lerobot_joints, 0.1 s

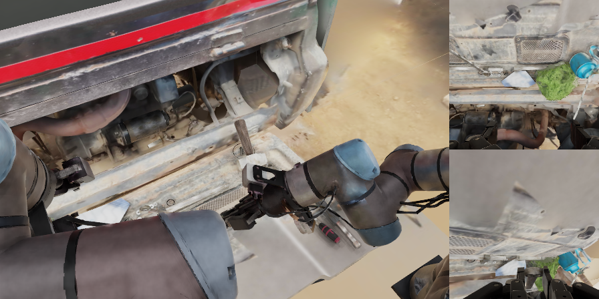R joints 108 -97 143 -177 -57 2, 334 94 202, 36 69 -63, -57 70 44, 24. L joints 73 -127 111 -103 -80 -15, 374 375 442, 52 1 -85, -2 100 0, 88. Camera -5 284 880, 57 -32 -76, -48 -88 0
{"right_j1.pos": 107.6, "right_j2.pos": -96.6, "right_j3.pos": 143.4, "right_j4.pos": -177.0, "right_j5.pos": -56.6, "right_j6.pos": 2.3, "right_grip.pos": 27, "left_j1.pos": 72.9, "left_j2.pos": -127.4, "left_j3.pos": 110.9, "left_j4.pos": -103.3, "left_j5.pos": -80.5, "left_j6.pos": -15.1, "left_grip.pos": 100}

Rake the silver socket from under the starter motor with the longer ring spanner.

{"right_j1.pos": 108.2, "right_j2.pos": -95.7, "right_j3.pos": 142.4, "right_j4.pos": -177.5, "right_j5.pos": -58.1, "right_j6.pos": 5.7, "right_grip.pos": 0, "left_j1.pos": 72.9, "left_j2.pos": -127.4, "left_j3.pos": 110.9, "left_j4.pos": -103.3, "left_j5.pos": -80.5, "left_j6.pos": -15.1, "left_grip.pos": 100}
